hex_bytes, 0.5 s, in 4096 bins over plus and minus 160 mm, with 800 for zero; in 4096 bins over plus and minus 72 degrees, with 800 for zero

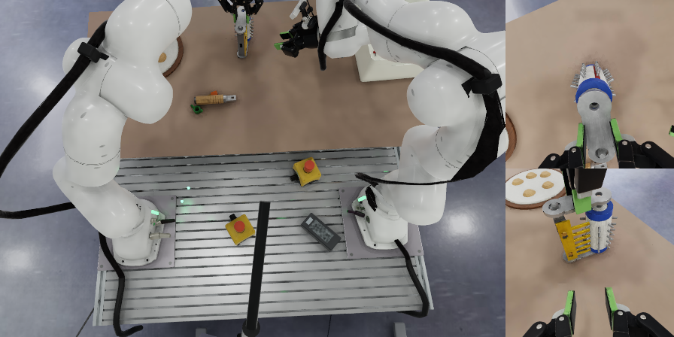R 87 984 737, -72 62 32, 42 1 91, 40. L -43 937 791, 0 100 -1, 99 0 -12, 35. Camera 1083, -1 96 29, 100 1 0

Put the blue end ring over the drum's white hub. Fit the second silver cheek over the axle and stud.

8008008008008008008AE80380285B800800800FFE
